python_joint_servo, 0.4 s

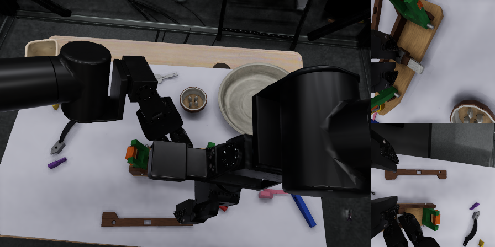R joints -145 -19 135 -134 -109 18 6, 268 40 177, -2 44 -90, 100 5 0, 46. L joints -103 37 -121 -99 -160 13 59, 371 55 86, -27 -28 -92, 47 -87 13, 5. Camera 155 21 759, 41 3 -91, 7 -100 0
right.servo_j([-2.539, -0.331, 2.359, -2.340, -1.904, 0.320, 0.106])
right.gripper.move(0.046)
left.servo_j([-1.804, 0.646, -2.104, -1.722, -2.788, 0.222, 1.026])
left.gripper.move(0.005)

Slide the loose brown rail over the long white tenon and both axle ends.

right.servo_j([-2.415, -0.159, 2.222, -2.270, -2.026, 0.436, -0.060])
right.gripper.move(0.042)
left.servo_j([-1.799, 0.644, -2.112, -1.722, -2.794, 0.213, 1.024])
